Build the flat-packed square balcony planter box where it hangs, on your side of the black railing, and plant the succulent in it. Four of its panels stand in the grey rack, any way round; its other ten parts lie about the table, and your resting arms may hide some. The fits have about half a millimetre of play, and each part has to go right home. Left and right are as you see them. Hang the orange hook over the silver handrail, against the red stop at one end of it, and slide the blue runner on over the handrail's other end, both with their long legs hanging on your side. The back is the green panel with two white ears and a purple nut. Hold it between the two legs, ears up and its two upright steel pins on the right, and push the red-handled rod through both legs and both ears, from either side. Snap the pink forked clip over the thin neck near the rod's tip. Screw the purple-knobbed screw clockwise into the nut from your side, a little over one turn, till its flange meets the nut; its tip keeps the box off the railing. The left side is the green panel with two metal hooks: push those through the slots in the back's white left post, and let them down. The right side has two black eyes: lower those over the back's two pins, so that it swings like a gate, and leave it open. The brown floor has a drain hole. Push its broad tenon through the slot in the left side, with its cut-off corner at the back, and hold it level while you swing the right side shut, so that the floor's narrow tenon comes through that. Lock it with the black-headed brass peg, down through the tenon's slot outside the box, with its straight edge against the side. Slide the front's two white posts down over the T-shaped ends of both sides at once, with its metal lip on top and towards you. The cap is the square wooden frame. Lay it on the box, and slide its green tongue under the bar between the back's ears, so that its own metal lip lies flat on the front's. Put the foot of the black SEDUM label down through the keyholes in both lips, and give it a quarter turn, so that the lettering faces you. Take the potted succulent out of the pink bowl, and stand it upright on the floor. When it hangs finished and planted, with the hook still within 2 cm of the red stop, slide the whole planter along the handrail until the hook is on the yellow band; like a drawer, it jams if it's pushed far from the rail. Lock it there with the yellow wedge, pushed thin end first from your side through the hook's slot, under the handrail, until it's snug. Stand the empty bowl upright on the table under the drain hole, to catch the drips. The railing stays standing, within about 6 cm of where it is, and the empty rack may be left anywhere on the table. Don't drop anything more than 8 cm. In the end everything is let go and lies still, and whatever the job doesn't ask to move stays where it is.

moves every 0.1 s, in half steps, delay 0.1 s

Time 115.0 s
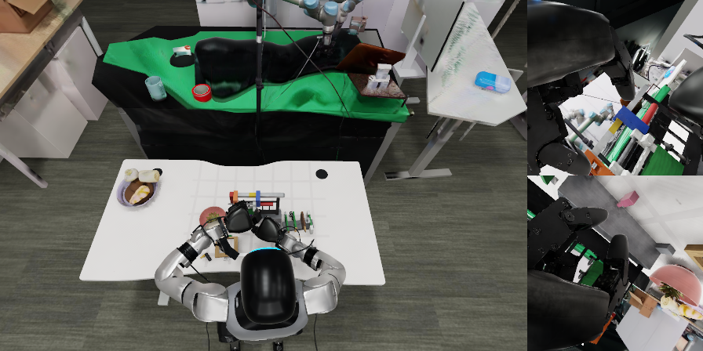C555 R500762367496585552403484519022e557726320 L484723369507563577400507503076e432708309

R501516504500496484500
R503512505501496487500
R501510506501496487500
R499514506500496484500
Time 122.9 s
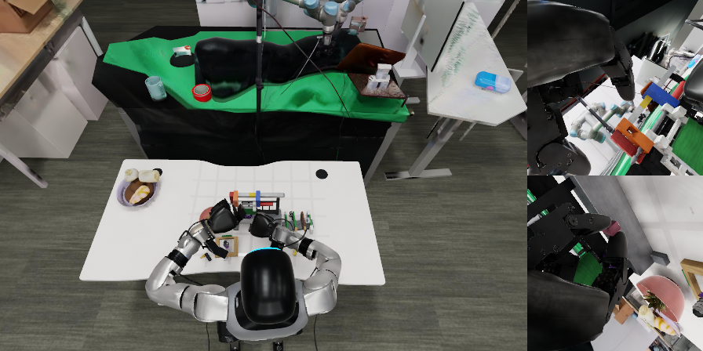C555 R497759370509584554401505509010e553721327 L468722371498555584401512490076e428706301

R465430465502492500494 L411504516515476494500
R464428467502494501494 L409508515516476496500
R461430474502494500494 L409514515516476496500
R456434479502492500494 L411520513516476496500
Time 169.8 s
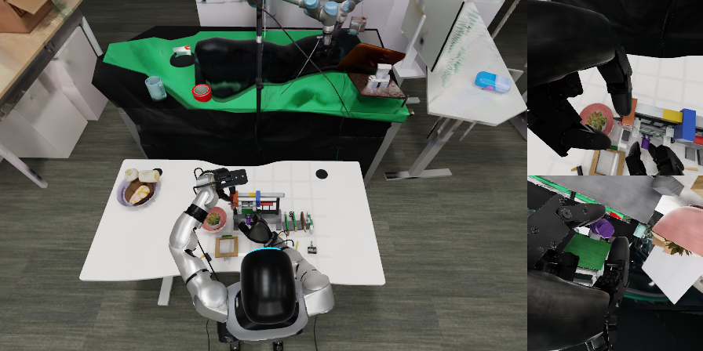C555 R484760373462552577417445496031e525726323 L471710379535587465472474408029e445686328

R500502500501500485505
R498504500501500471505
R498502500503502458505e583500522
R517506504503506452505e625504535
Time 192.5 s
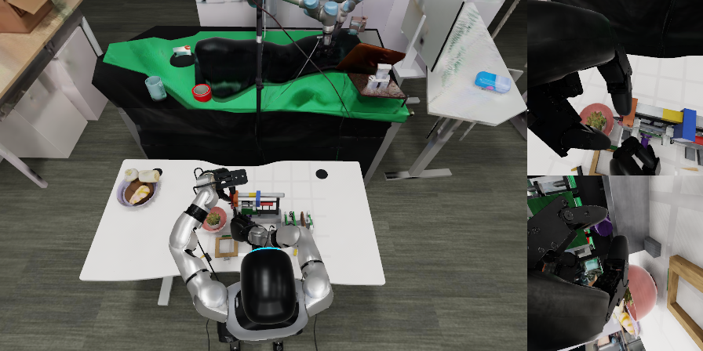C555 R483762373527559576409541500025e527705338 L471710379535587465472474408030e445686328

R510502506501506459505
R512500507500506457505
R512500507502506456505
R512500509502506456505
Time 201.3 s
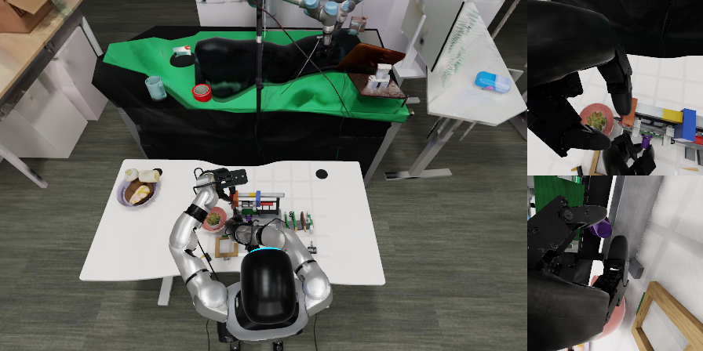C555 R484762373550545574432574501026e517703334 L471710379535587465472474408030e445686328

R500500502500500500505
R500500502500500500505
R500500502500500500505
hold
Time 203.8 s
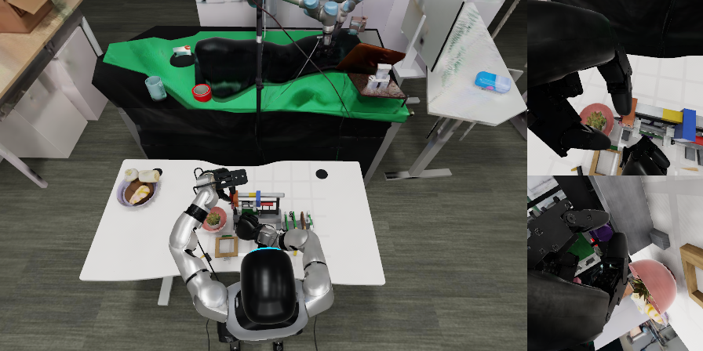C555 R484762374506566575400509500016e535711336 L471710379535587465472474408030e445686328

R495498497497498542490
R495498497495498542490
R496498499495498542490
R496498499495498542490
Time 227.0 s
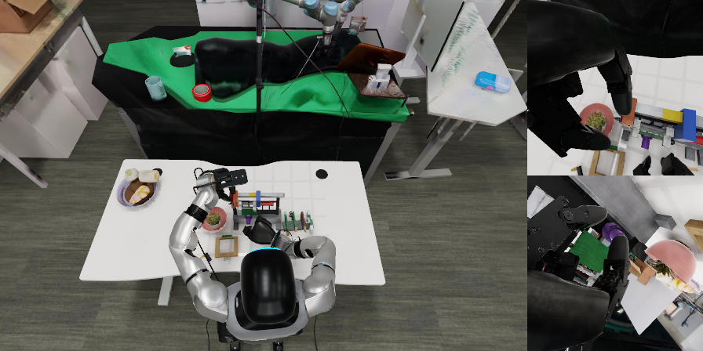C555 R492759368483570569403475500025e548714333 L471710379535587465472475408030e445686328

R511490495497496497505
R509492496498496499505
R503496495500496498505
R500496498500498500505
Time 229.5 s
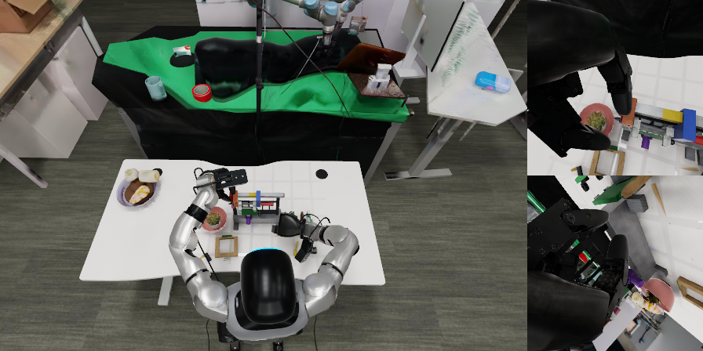C555 R522759370494584554401501489019e562699333 L471710379535587465472475408030e445686328

R524508505497502495500
R524508505497500495500
R524506505497500495500
R517504504
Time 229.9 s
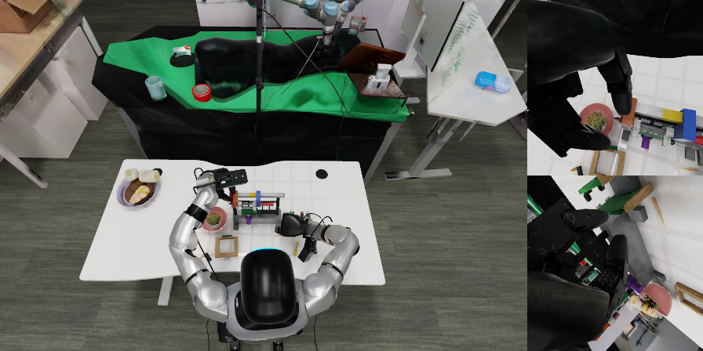C555 R524760370496585552401503488019e562699333 L471710379535587465472475408030e445686328

R511502504
R509502504
R507502503
R505502503
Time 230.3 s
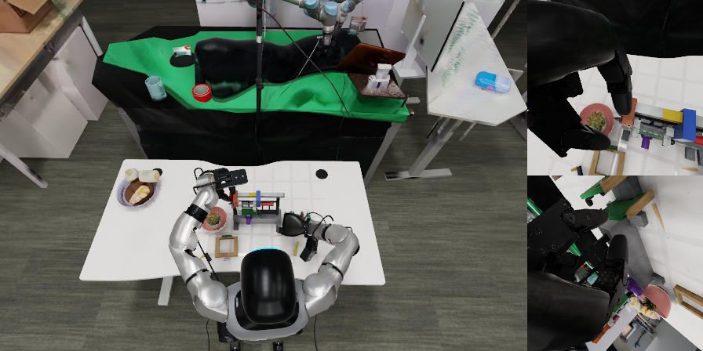C555 R525760370496586551401503488019e562699333 L471710379535587465472475408030e445686328

R505502503
R505500503
hold
hold
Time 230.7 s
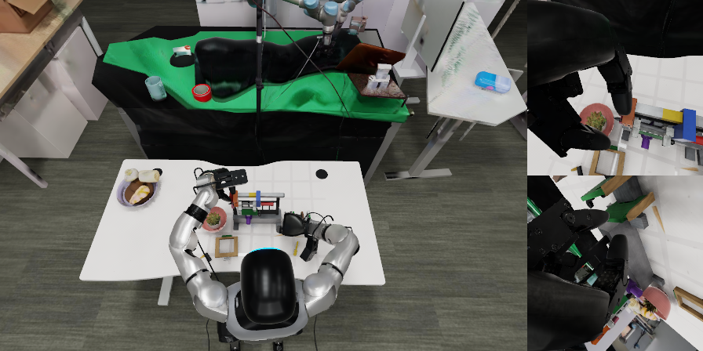C555 R526760370497586552401504488019e562699333 L471710379535587465472475408030e445686328

hold
R500510508
R499520515
R502522516502504500500
R504518516
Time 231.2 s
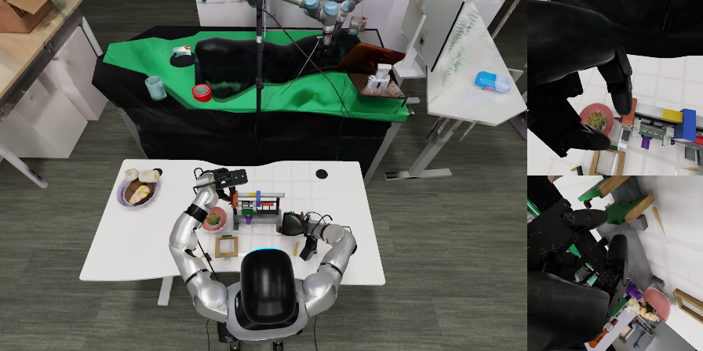C555 R525762372497586552401504488019e560701334 L471710379535587465472475408030e445686328

R503516512
R501516512
R502512508
R502512508
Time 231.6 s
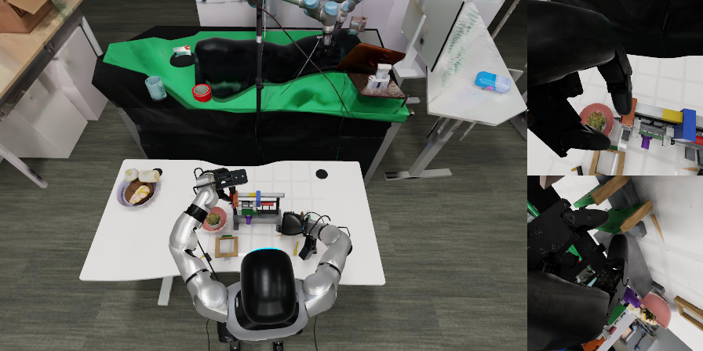C555 R525765374498585552401504489019e558704334 L471710379535587465472475408030e445686328

R502512508
R502516508
R504510507
R503506503
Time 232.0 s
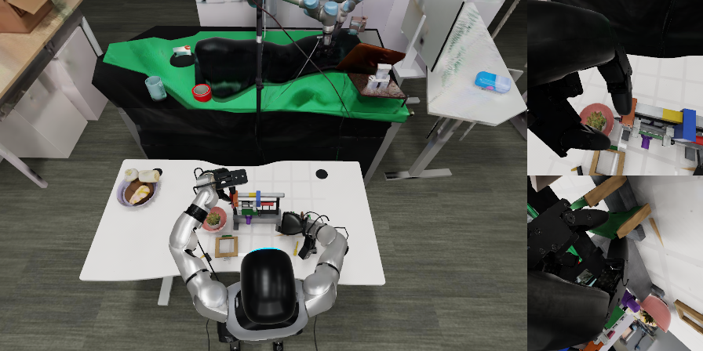C555 R525768375498585552401504489019e556707335 L471710379535587465472475408030e445686328

hold
hold
hold
hold
R502502500498500500483
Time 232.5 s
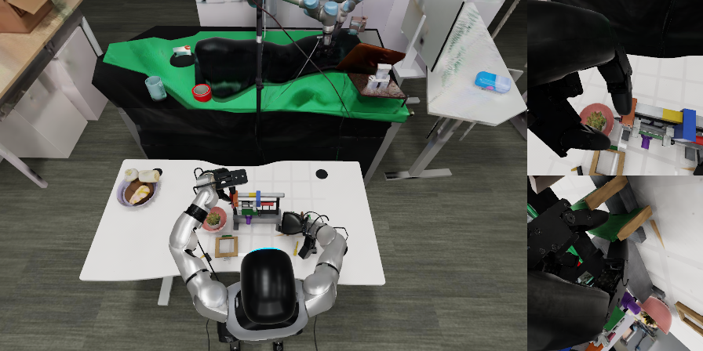C555 R525768375498585553401504489019e555707335 L471710379535587465472475408030e445686328

R502502500498500499483
R502500500498500499491
hold
hold
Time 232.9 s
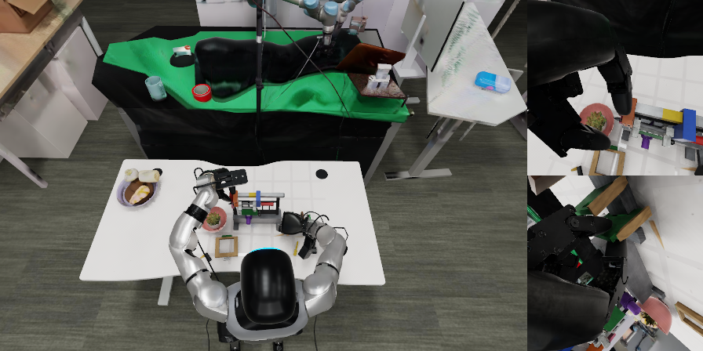C555 R525768375498585552401504489005e555707335 L471710379535587465472475408030e445686328

hold
R500492500
R500484500502502500499
R500468500
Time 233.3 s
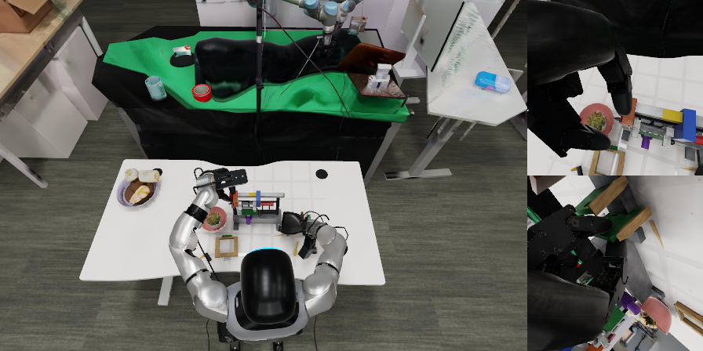C555 R526767375499586551401505489005e556706335 L471710379535587465472475408030e445686328

R499458502
R497448503
R494444499
R493462497
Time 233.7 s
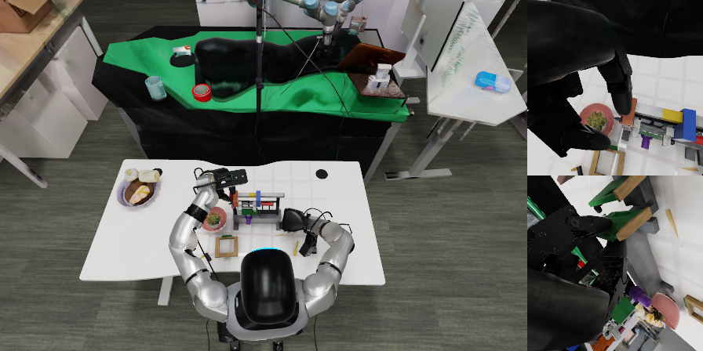C555 R526758376500585552400505491005e559700335 L471710379535587465472475408030e445686328

R491484496
R494496499
R497496503
R497496503
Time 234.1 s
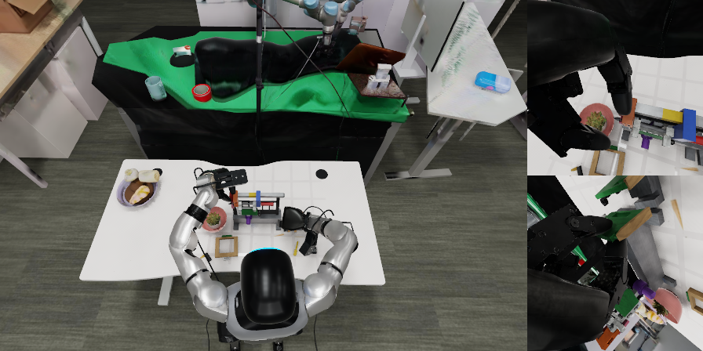C555 R526757375499586551401505491005e561697335 L471710379535587465472475408030e445686328

R497496503
R497496503
R499496502
hold
hold
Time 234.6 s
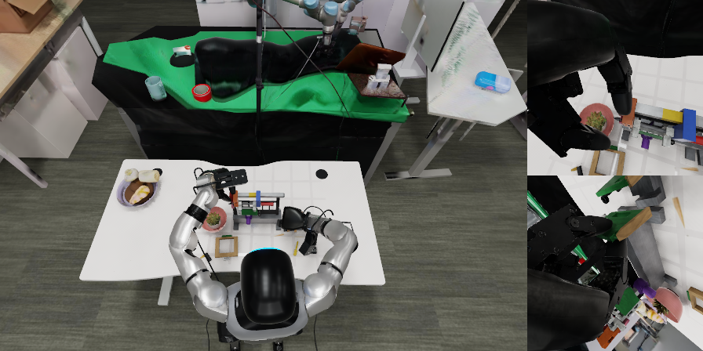C555 R525756375499585552401504490005e561697335 L471710379535587465472475408030e444686328

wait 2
R498500482486502501499 L472512502512500499500
R498500464472504502499 L446522504526502498500
R496500466472504502499 L458518504524504498500
R481500455470498503499 L464512504528508498500
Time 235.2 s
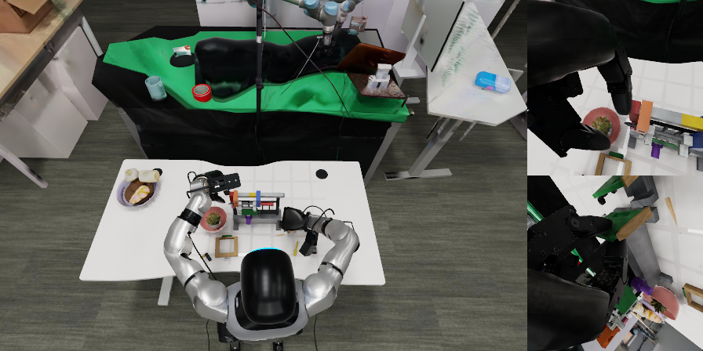C555 R525756372499589545401504491005e562695334 L464713379535589472473481406030e440689324

R470496443466492504499 L452518505534506496500
R477498452472494502499 L458516504528504496500
R466494452476488502499 L466508506528506496500
R454488451480482501499 L463508507528506496500
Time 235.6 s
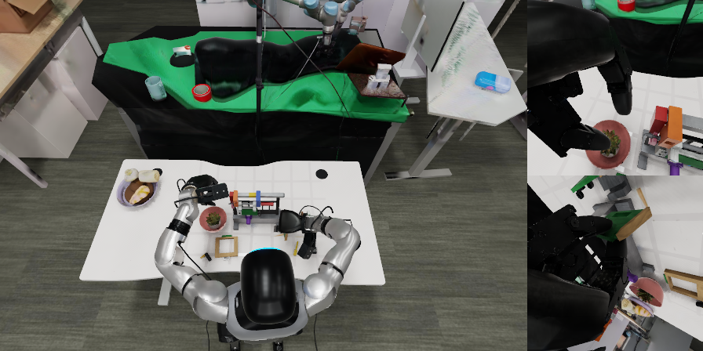C555 R522754366497595531401501486005e562693335 L456717380535593486471497404031e434694318

R447484447482480500499 L451514503528504496500
R441482448487476499499 L472504504518504498500
R432478454494474499499 L490496502510502498500
R433476460496474501499 L499496502
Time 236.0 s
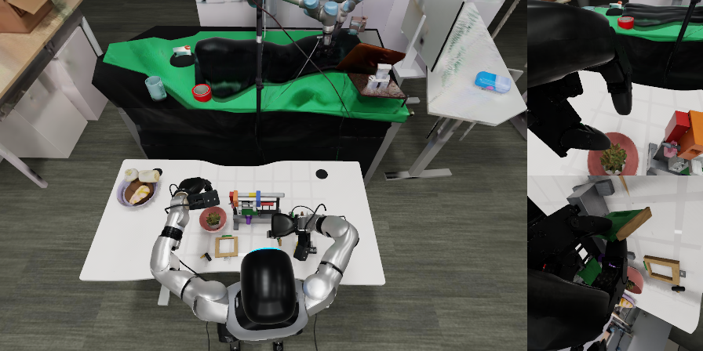C555 R513750359495597524404502474005e559690336 L449720380536593497469509405031e431696314

R433476466502474500499
R429472469510474500499
R434474474510478500499e478498509
R434472480516482500499e477502507
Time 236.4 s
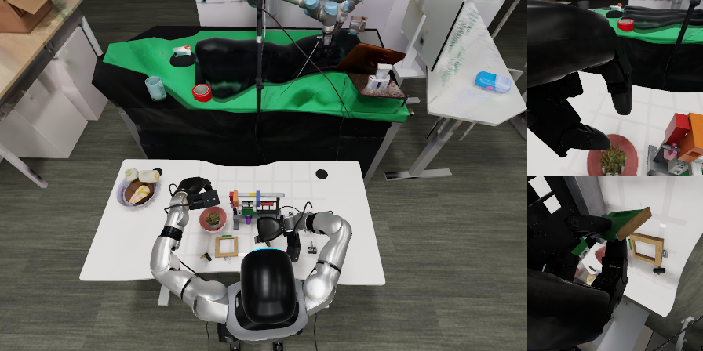C555 R502746353492596527409504459005e554687338 L449719380536593498469510405031e431696314

R427468484521482501499
R427468484521484503499
R427464496524496505499
R426464507524508505499
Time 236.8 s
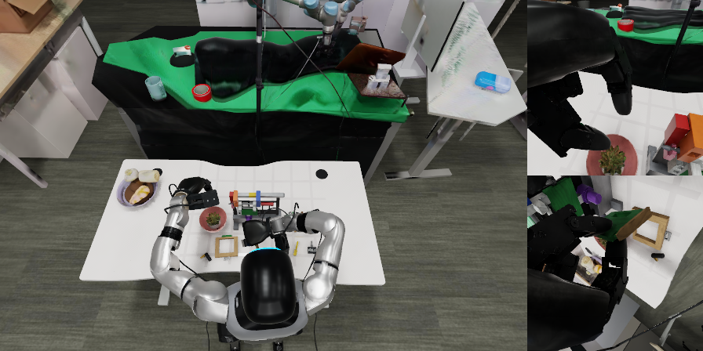C555 R489741351489591539413510451005e548687340 L449719380536593498469510405031e431696314

R436468509519512504499
R459480518511524502499
R477492524504534501499
R492508527498542499499
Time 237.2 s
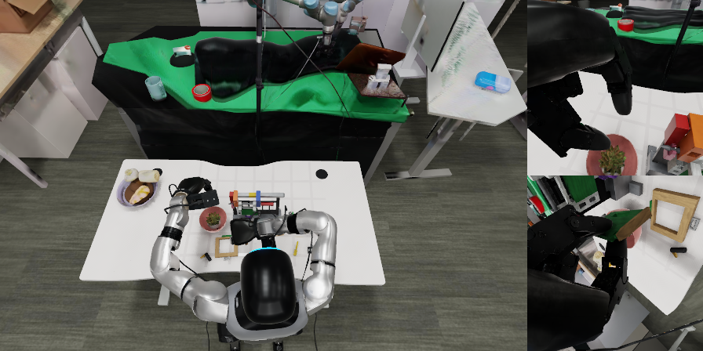C555 R481737354493587549410515460005e544687341 L449719380536593498469510405031e431696314

R502520524495544497499
R503526522496540501499
R499524521499536502499
R498522517499528504499
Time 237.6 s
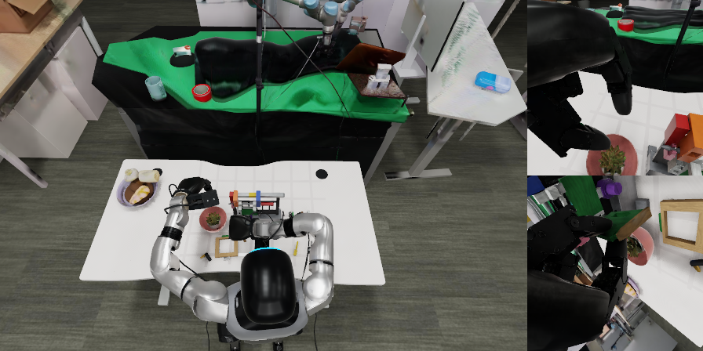C555 R481741358506587549403517483005e541691341 L449719380536593498469510405031e431696314

R491510512502520508499e493530497
R485502508504514509499
R476494503509508510499
R476492503511506512499
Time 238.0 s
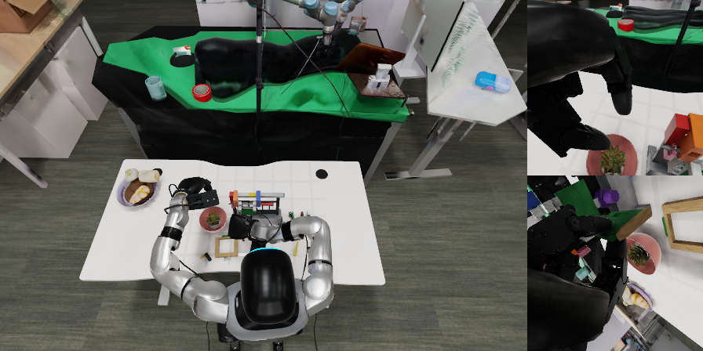C555 R480744360510587549401514495005e540695341 L449719380536593498469510405031e431696314

R478494503509508512499
R480494503509506510499
R484494502506504507499
R490496500
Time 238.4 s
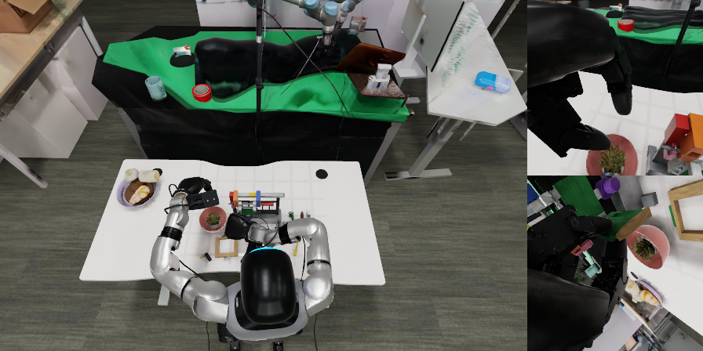C555 R477743361508585553400509500005e538697341 L449719380536593498469510405031e431696314

R493498497
R493498496
R493498496
R493498496
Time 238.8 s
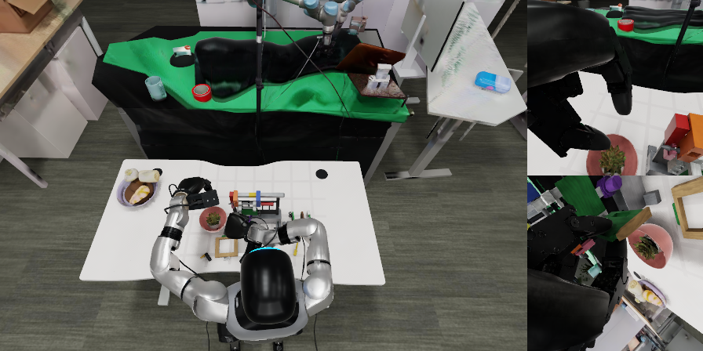C555 R476743361508584553400509502005e538698341 L449719380536593498469510405031e431696314

R495498495
R497500497
hold
hold
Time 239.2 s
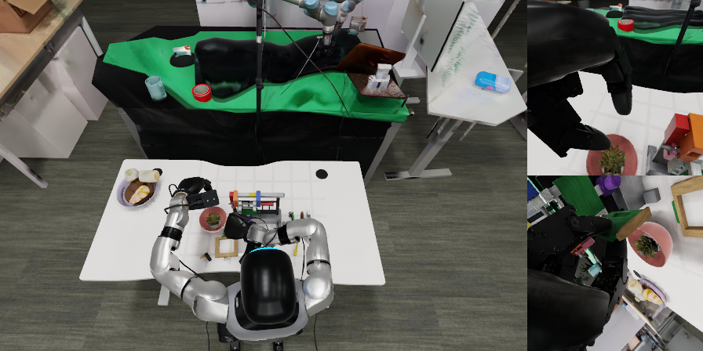C555 R476743361507584554400508501005e538698341 L449719380536593498469510405031e431696314

hold
R497500505
R496500509
R496500509
R500500510
R500500508
